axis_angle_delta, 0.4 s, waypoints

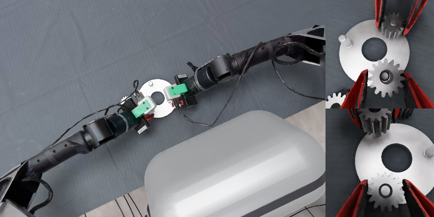R 318 -52 24, 7 65 -75, 99 -11 0, 42. L 317 43 45, 10 -63 -77, -99 -15 0, 42. Camera 201 46 900, 12 -6 -99, -44 -90 0

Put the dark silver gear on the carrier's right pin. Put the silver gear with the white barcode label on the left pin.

right position: -0.2 -0.1 -0.2; rotation: -0.66 0.74 0.15 0.5; gripper: 2.8
left position: -0.1 0.1 -2.2; rotation: 0.17 0.75 0.64 0.2; gripper: 2.8
